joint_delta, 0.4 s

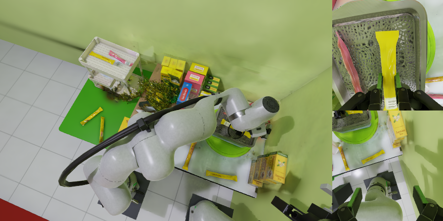R joints -14 -75 -10 -138 -9 79 -4, 149 -369 506, 25 -7 -97, -26 -96 0, 91. L joints -30 31 -20 -89 11 119 49, 478 -254 194, 1 -1 -100, -98 18 -1, 24. Camera 107 26 1134, 33 12 -93, 34 -94 0

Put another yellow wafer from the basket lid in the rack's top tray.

L504475494510487460508499
